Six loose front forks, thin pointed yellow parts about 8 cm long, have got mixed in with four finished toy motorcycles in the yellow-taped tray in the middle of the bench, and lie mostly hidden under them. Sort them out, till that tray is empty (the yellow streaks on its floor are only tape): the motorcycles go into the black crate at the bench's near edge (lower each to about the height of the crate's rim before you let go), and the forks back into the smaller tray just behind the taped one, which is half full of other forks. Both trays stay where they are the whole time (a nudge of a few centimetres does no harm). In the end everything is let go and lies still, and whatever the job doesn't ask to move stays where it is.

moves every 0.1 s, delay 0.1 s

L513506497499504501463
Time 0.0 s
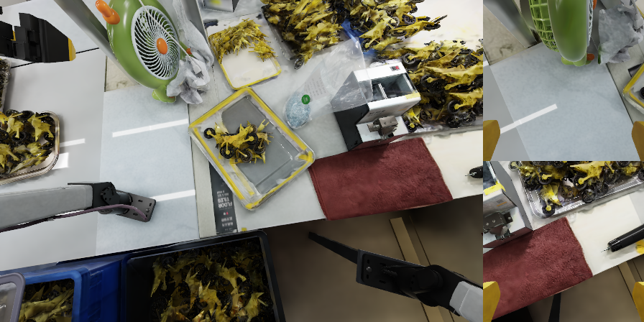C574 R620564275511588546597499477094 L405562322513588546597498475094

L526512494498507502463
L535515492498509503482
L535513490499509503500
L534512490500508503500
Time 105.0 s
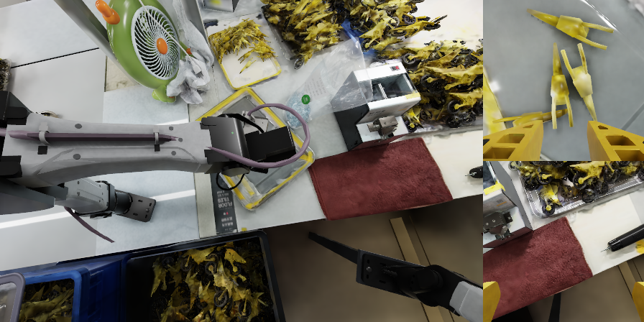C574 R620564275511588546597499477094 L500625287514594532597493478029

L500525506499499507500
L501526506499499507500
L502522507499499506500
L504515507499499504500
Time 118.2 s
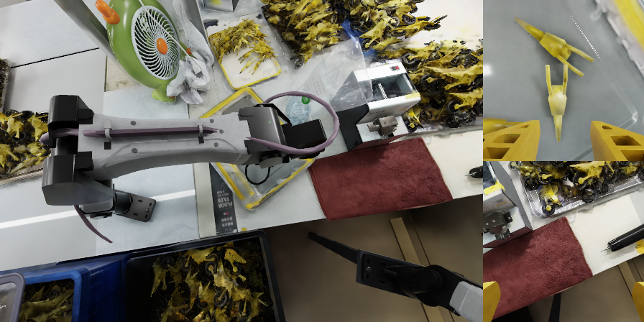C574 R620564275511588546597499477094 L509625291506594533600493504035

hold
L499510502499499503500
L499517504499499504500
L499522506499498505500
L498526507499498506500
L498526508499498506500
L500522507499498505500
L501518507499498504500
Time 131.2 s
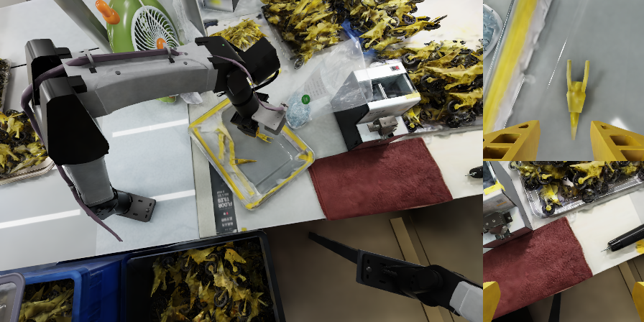C574 R620564275511588546597499477094 L505624309534593489451507413035

L498502499
L498502499
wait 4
L502509498499501502500
L504516496498501503500
L506521496498501504500
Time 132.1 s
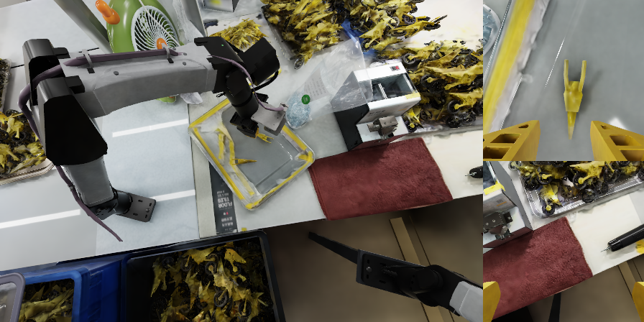C574 R620564275511588546597499477094 L505625308533594488451506413035

L507525496497501504500
L507527498497501505500
L507523500498501504500
L509517501
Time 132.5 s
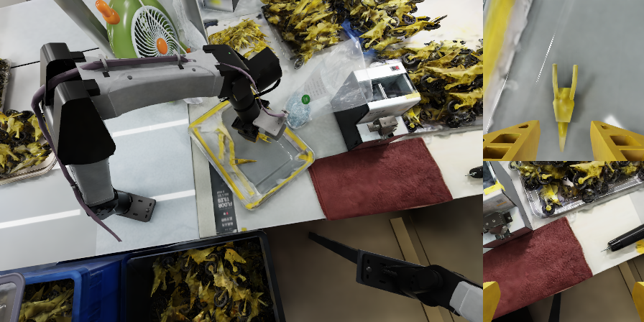C574 R620564275511588546597499477094 L505630306529595485450502414035

L509515501
L509516501499501502500
L509518501
L508518502
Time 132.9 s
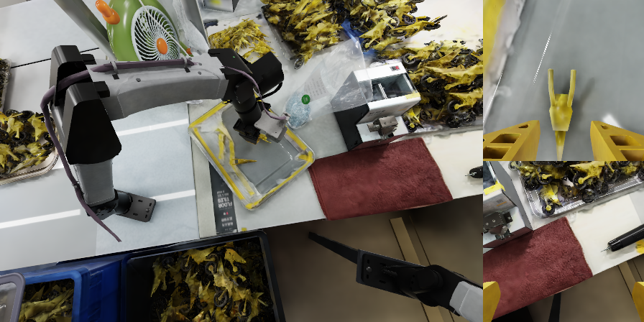C574 R620564275511588546597499477094 L506632306528595484449501414035

L507515502
L507512502
L507511503
L507511503
L507511503
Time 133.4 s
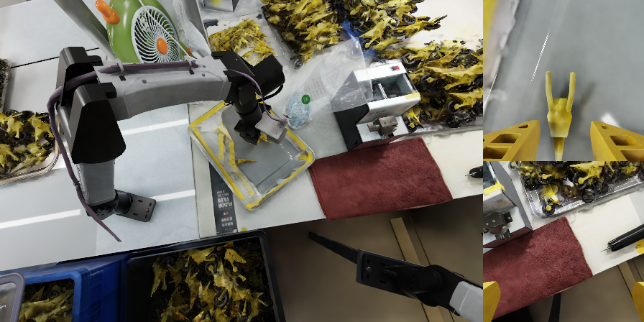C574 R620564275511588546597499477094 L506633306527595484449500414035

L505509502
L504504501
L504500502
L502500502
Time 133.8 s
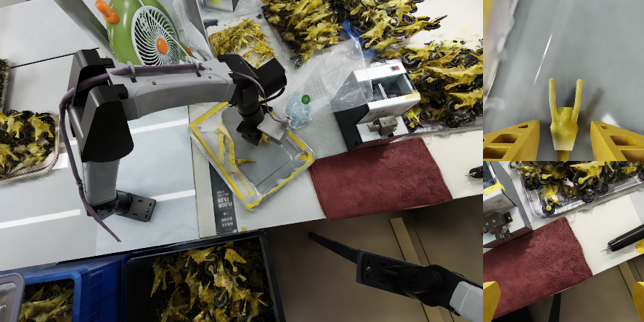C574 R620564275511588546597499477094 L507636306526595483449499414035

hold
hold
hold
L500501501500500500465
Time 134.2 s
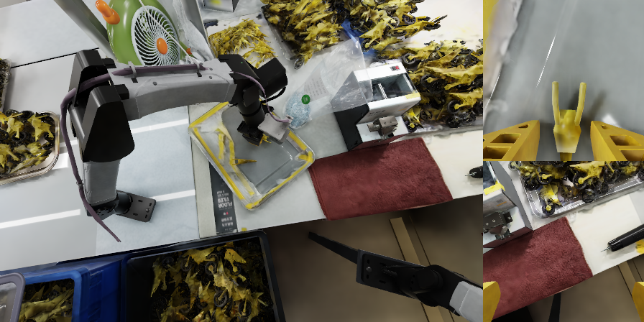C574 R620564275511588546597499477094 L507636306526595483449499414035

L500500501500500500465
L500500500500500500485
L499500500500500500485
L499500500500500500485
L503486502502500497490
L506472504504500494490
L508460510504493493490
L510447516505485491490
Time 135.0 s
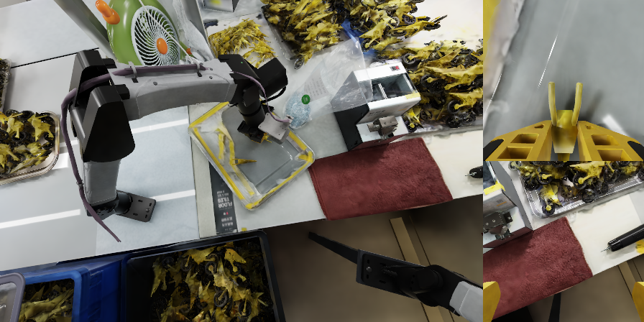C574 R620564275511588546597499477094 L508635306527595484449500414016

L506442527505479491490
L501443535505476491490
L495454543505474491490
L487466549504473492490
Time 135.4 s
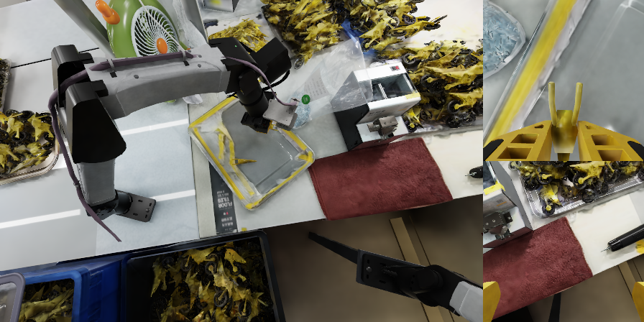C574 R620564275511588546597499477094 L511624314536593493467506406016

L484473551504472493490
L482477548503473494490
L481479546503473494490
L480480545503474494490
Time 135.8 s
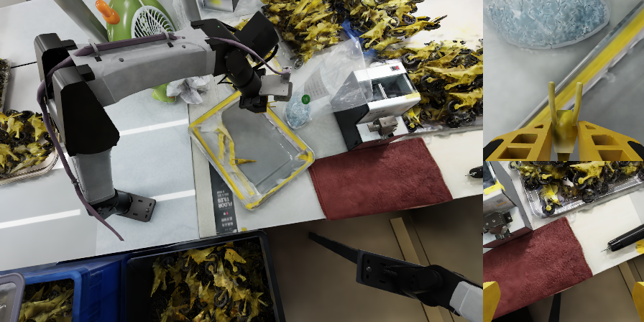C574 R620564275511588546597499477094 L509621330543590507494511401016

L479482545502473494490
L477484544502473495490
L478485545502473495490
L478486545502473495490
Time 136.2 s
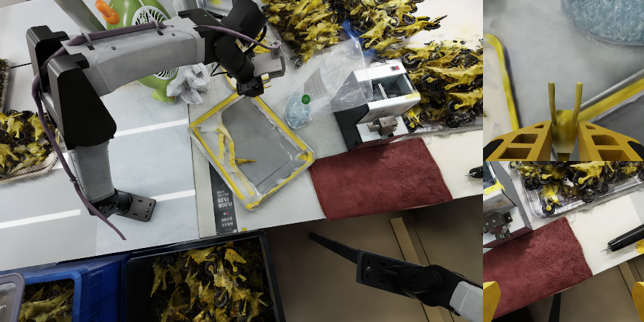C574 R620564275511588546597499477094 L504619343544587520520512403016

L480487547502473495490
L481488550503473494490
L482497551503473495490
L480507549501472496490
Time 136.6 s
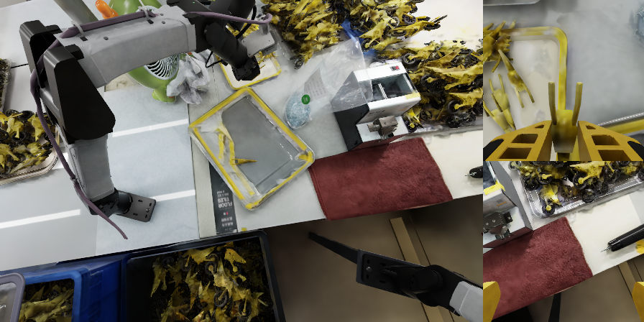C574 R620564275511588546597499477094 L501615357544583534544513411016

L482516543500479498490
L483517536500486499490
L486514530501492500490
L489506521501495500490
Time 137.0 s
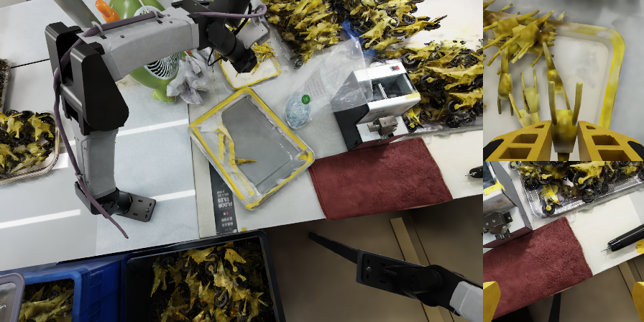C574 R620564275511588546597499477094 L497622368540583539557510419016

L492504517502497500490
L493504516502497500490
L492507515
L491509514
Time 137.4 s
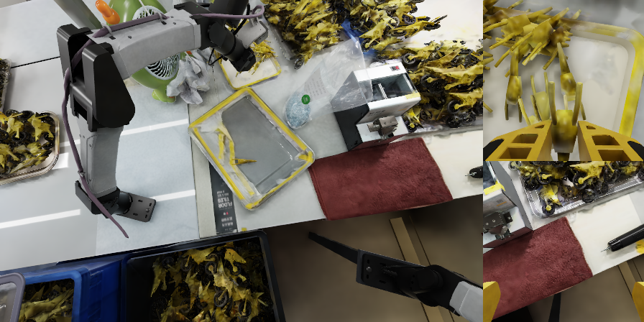C574 R620564275511588546597499477094 L497624371540582540559511420016

L491507514
L491505514
L492504514
L492504513
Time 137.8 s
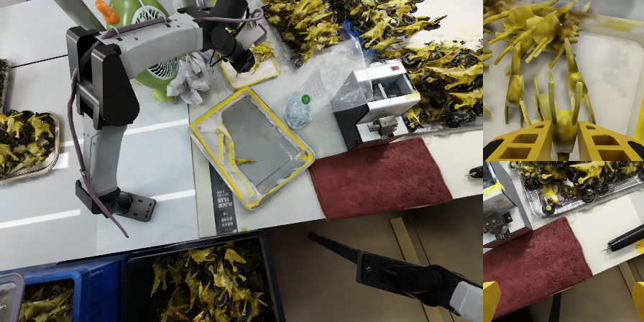C574 R620564275511588546597499477094 L496627373539583540559511420016

L492503511
L493501509
L493499508
L494498508
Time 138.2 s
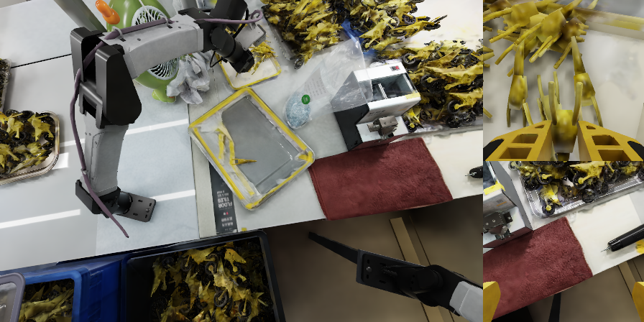C574 R620564275511588546597499477094 L496629374539583540560511421016

L493498508
L493498508
L494499506
L496499504
hold
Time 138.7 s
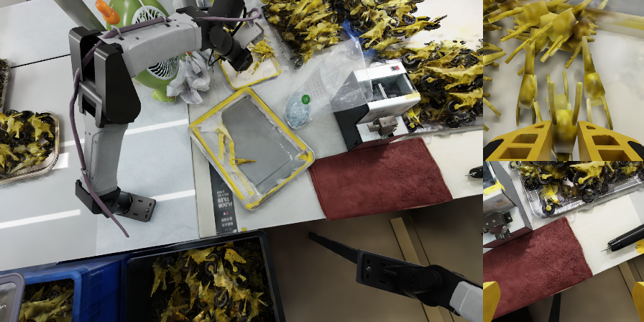C574 R620564275511588546597499477094 L494628376539583541561511421016

hold
hold
L500500500500501500521
L500500500500500500521
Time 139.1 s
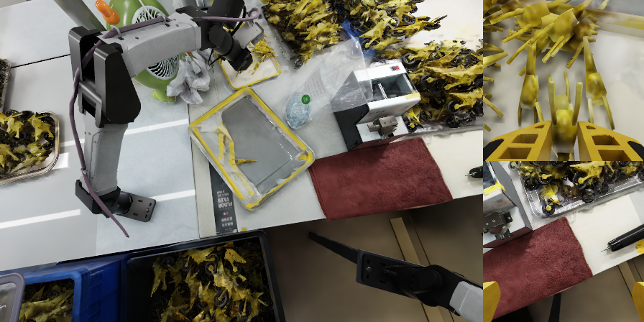C574 R620564275511588546597499477094 L494628376539582541560511421018

L500500500500500500516
hold
hold
hold
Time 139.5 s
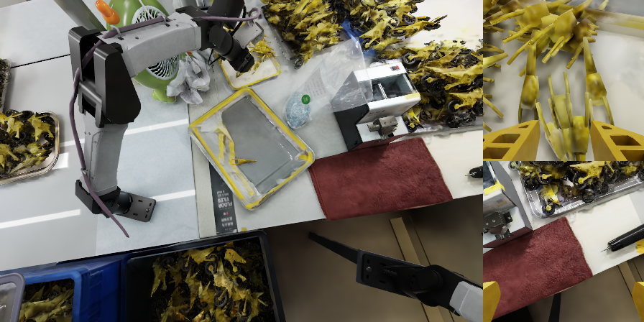C574 R620564275511588546597499477094 L494628376539582541560512421035

L500493496500502500500
L500485493499503501500
L499474485499506501500
L500462479499508501500
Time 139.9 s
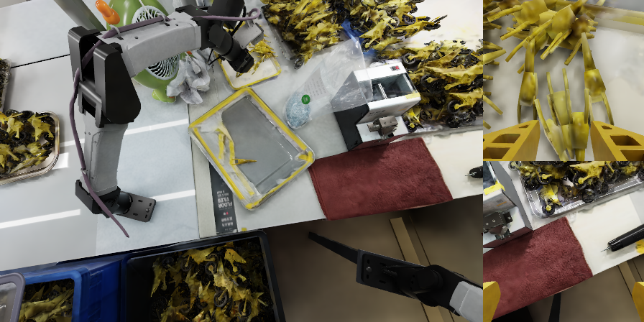C574 R620564275511588546597499477094 L493628374537584539558512420035

L500456469500510500500
L504446464501511498500
L503451456501512498500
L504467447499513499500
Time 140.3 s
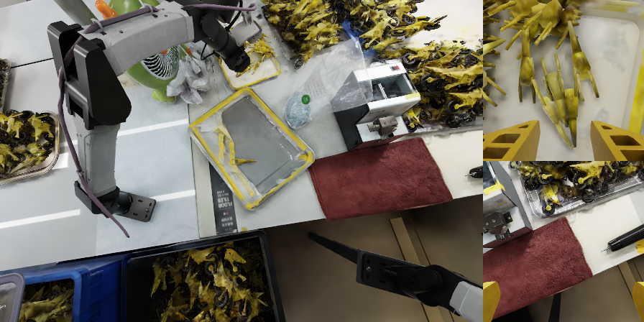C574 R620564275511588546597499477094 L491621370537585536554512417035

L503485441497513501500
L502494441496513501500
L501494443497512500500
L501490444498512499500
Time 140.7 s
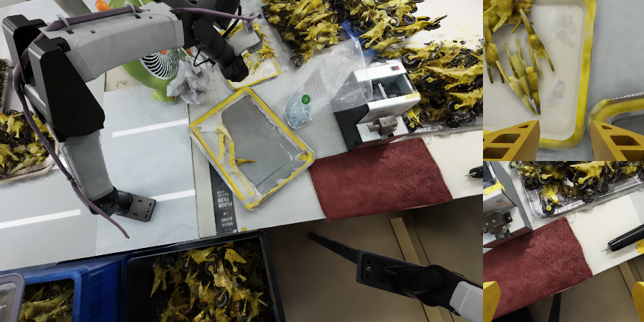C574 R620564275511588546597499477094 L491619353538588529543511410035

L500488443498512499500
L500489443498512499500
L500491444498512500500
L499493444497512500500
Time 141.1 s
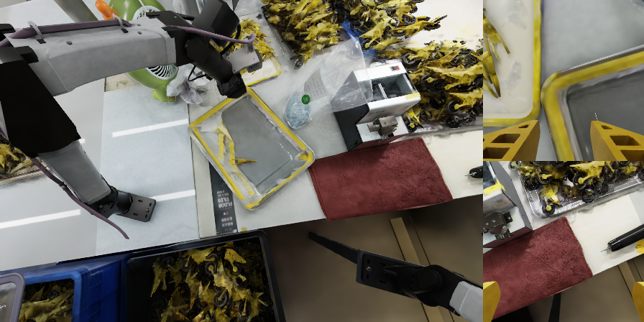C574 R620564275511588546597499477094 L490618339539589524534510406035

L499494444497512500500
L498494444497512500500
L497494444497512500500
L497495444497512500500
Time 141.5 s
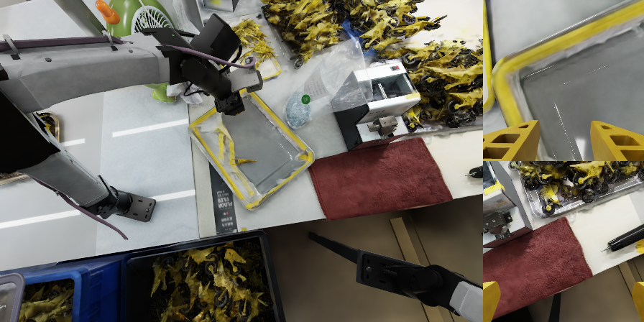C574 R620564275511588546597499477094 L490619324539590517523508403035

L496496443497512500500
L495496443497511500500
L495497444497511500500
L494499445497511500500
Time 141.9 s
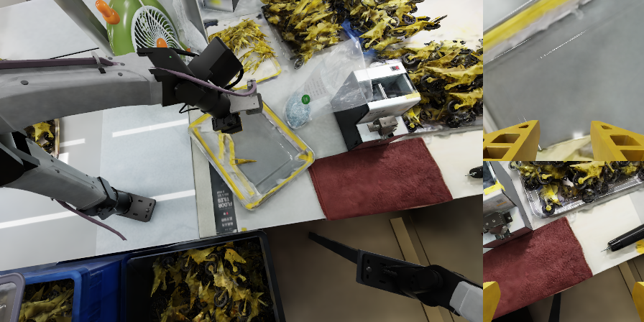C574 R620564275511588546597499477094 L489619309538592511513507401035

L495498460497508499500
L494501463497506499500
L493503465497504499500
L492505462497504500500
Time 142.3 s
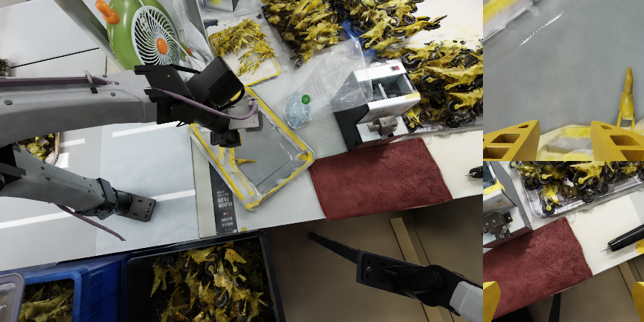C574 R620564275511588546597499477094 L489621300539592507505506400035

L493501471497502499500
L493502476
L493502478
L492503477
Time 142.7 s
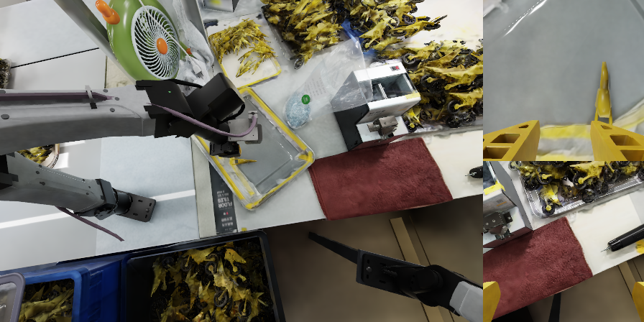C574 R620564275511588546597499477094 L489623294539592506503505400035

L492503479
L492502481
L492502482
L491502482
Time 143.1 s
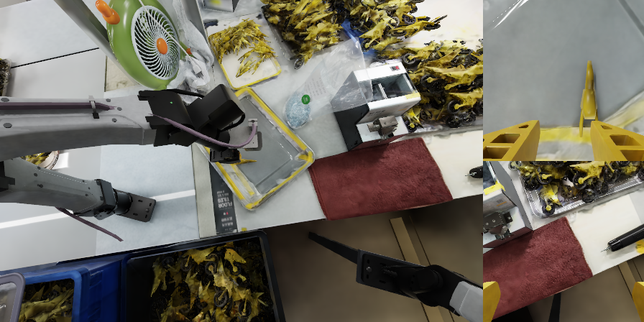C574 R620564275511588546597499477094 L489625291539592505502504400035

L491501483
L492500485
L492498488
L492498490
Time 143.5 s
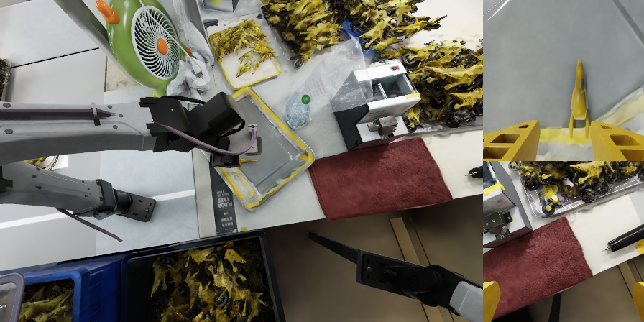C574 R620564275511588546597499477094 L489626289539592505503504400035

L492498490
L492498490
L492497490
L494497493
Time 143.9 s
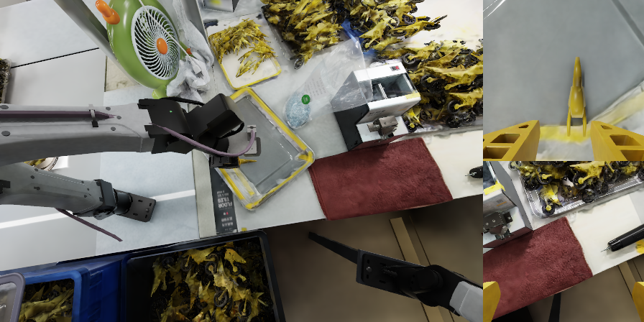C574 R620564275511588546597499477094 L488625287540592505503504400035

L496499496
L497501497
L498502498
hold
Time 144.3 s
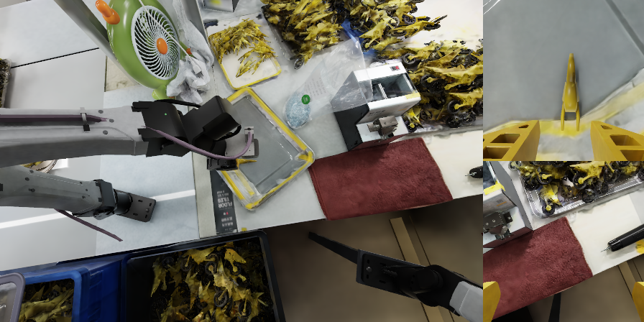C574 R620564275511588546597499477094 L487625286540592505504504400035

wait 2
L502509500499501503500
L505516500498501505500
L507521499498501506500
L509522500498501506500
L511515502499501504500
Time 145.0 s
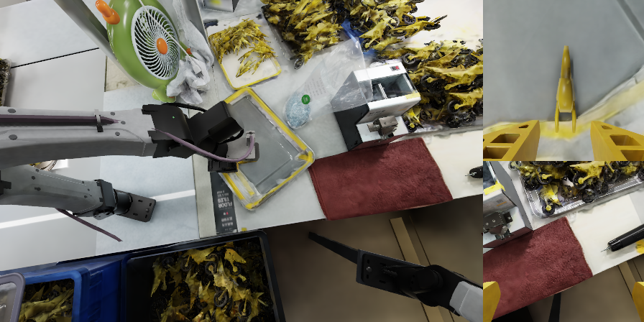C574 R620564275511588546597499477094 L486630285534594502502501400035

L513510504499500502500
L513508504
L512509503499500502500
L512509503
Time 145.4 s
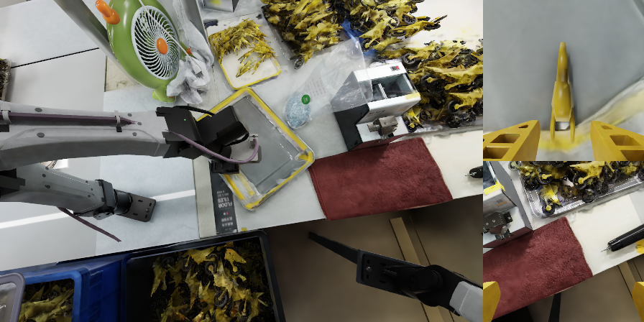C574 R620564275511588546597499477094 L487633285532595501502501400035

L513509504499500502500
L511507504
L511505504
L509503503
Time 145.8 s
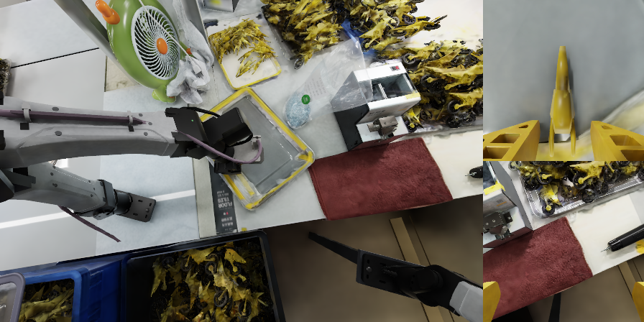C574 R620564275511588546597499477094 L488635285530595500503500400035

L509502503
L509502503
L509502503
L507502502
L504501501
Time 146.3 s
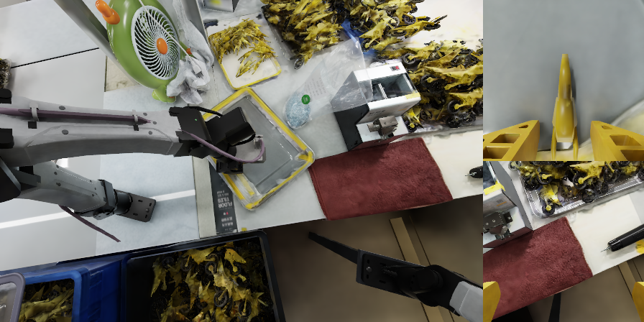C574 R620564275511588546597499477094 L490636286530595500503500400035

L502500501
hold
hold
hold
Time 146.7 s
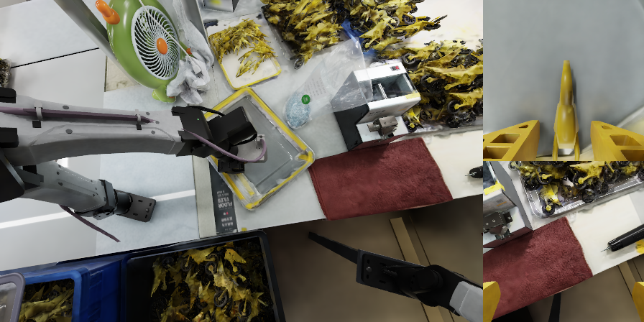C574 R620564275511588546597499477094 L491636286530595500502500400035

hold
L500500500500500500465
L500500500500500500465
L500500500500500500485
L500500500500500500485
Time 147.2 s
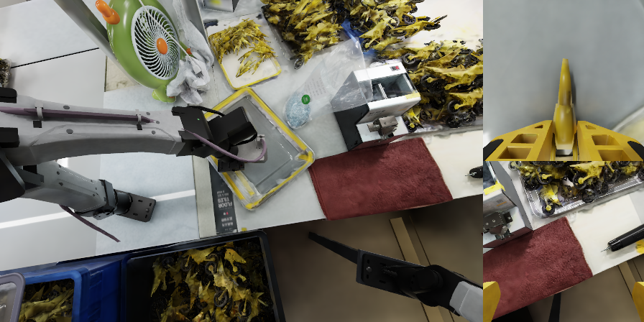C574 R620564275511588546597499477094 L491636286530595500502500400016

L500500500500501500485
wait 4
L504486501502500496490
L508472503503500492490
L511460508504497491490
L513449513505495491490
L514449523506492491490
L511455530506490492490
L506467538505489494490
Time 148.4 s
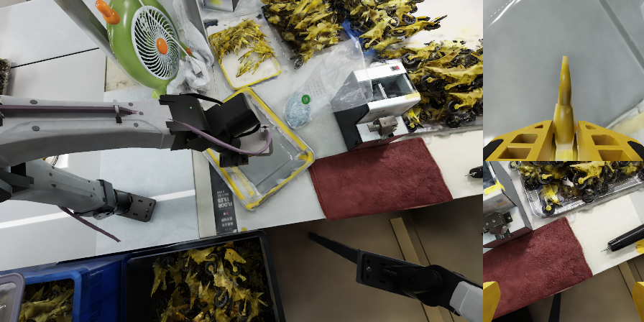C574 R620564275511588546597499477094 L495624289536593504506503400016

L502475545505488494490
L500483547504488495490
L499491546504489496490
L499496546503490497490
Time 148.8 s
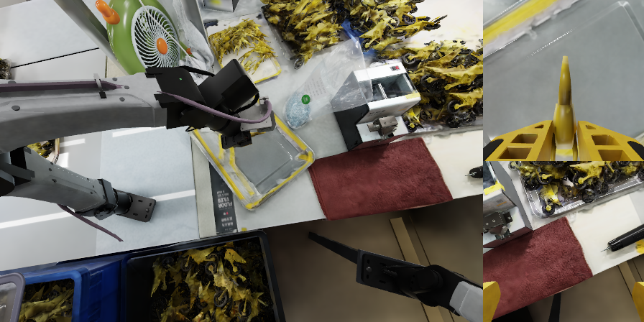C574 R620564275511588546597499477094 L496617303540591513517506402016

L499499546503490497490
L501497547504490497490
L501496546504490497490
L501496546505490496490
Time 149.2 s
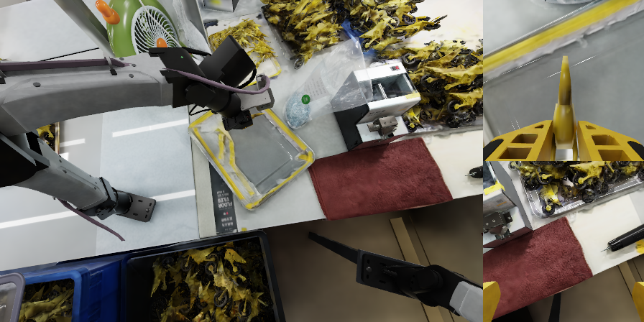C574 R620564275511588546597499477094 L497617317540590518527508404016

L500496547505490496490
L499497548504490497490
L499497548504490497490
L499497548504490497490
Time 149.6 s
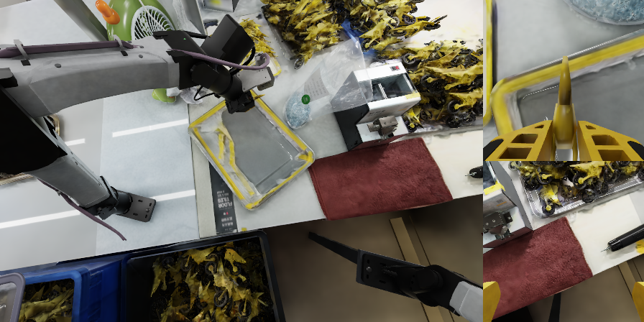C574 R620564275511588546597499477094 L497617331541588525536510407016

L499497547504489497490
L499496547504489496490
L498497547503489496490
L497497548503489497490
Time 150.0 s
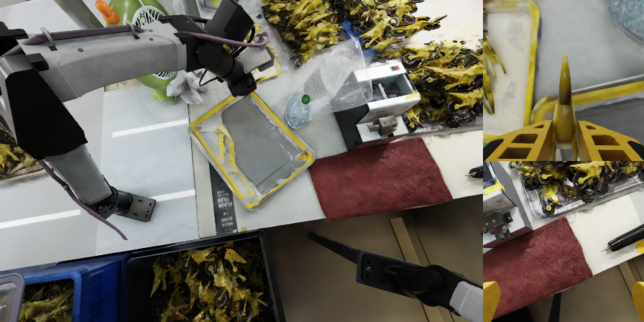C574 R620564275511588546597499477094 L498616343541586531543512411016

L497498548503488497490
L496504545503488497490
L495510544503489498490
L495516539502492499490
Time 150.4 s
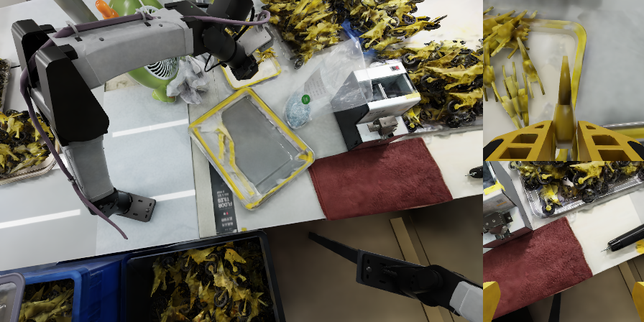C574 R620564275511588546597499477094 L499617359540583539553513416016

L496517535501494499490
L497514529501496499490
L497508520501497499490
L496507515
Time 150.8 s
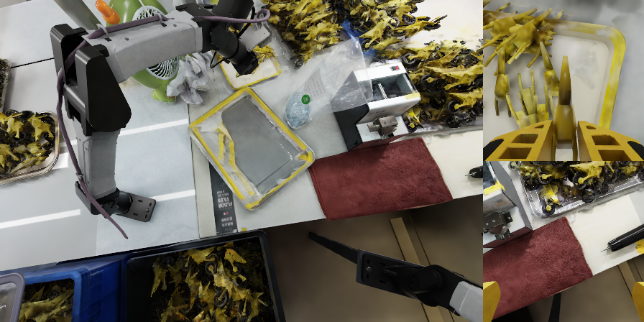C574 R620564275511588546597499477094 L499623367539583540556513418016

L497507514
L497508514
L496509514
L496508513
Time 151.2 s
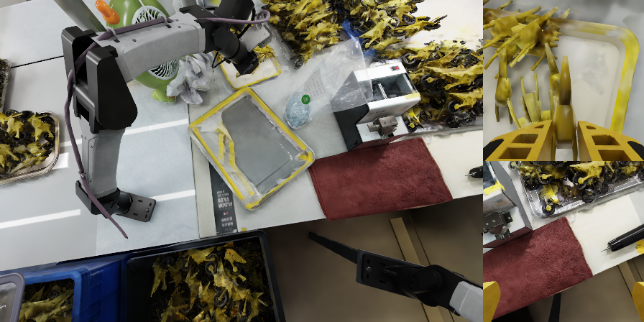C574 R620564275511588546597499477094 L499625369538583540557513419016

L496507514
L497506514
L497506513
L497504510
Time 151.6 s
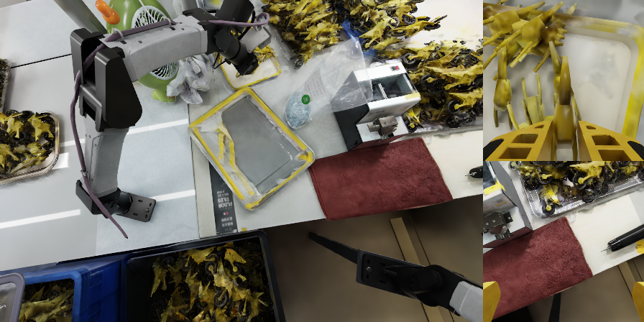C574 R620564275511588546597499477094 L499628371538583541558513419016

L497501508
L497499508
L497499508
L497499508
L497500508
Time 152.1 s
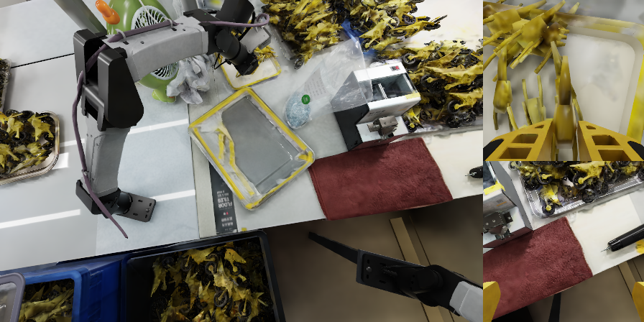C574 R620564275511588546597499477094 L499628371538583541558513419016

L497501506
L499501503
hold
hold
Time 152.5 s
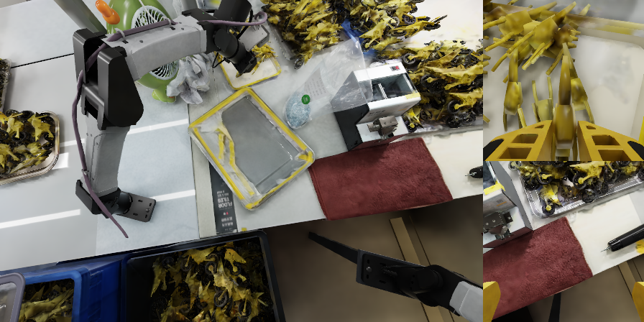C574 R620564275511588546597499477094 L498628373538583542558514420016

hold
hold
hold
L501500499500500499535
L501500500500500500535
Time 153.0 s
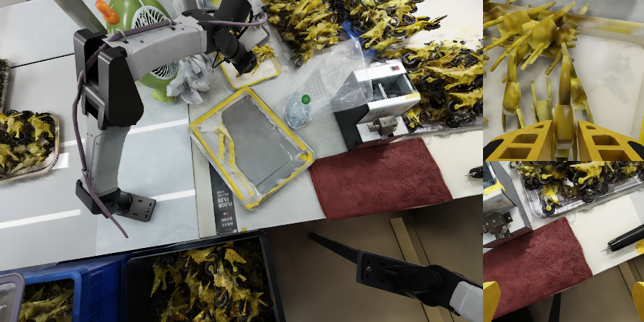C574 R620564275511588546597499477094 L498628373538582542558514420025

L499501498500500500524
L499501498
L499502498
L498502497
